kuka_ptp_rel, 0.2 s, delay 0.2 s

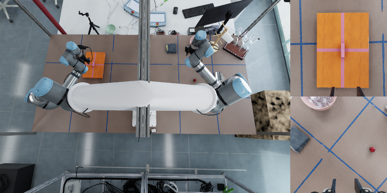R joints 70 -65 120 -125 131 78, 513 -421 342, 0 1 -100, -77 -64 0, 39. L joints -72 -93 -111 -84 -133 -24, 492 595 234, 1 1 -100, -4 -100 -1, 44. Camera -175 -30 1576, 23 1 -97, 1 -100 -1

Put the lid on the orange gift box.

END
